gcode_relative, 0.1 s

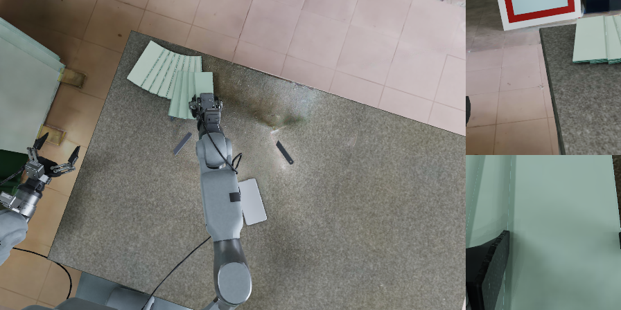R 808 -143 52, 62 31 -73, 32 -94 -12, 64. L 542 220 164, 95 -12 -29, -13 -99 -1, 100. Camera 537 -326 1226, 9 3 -100, 26 -96 -1

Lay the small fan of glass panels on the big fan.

T1 G91 G1 X2.0 Y7.6 Z-0.2 A0.2 B-0.1 C0.2 S48.2
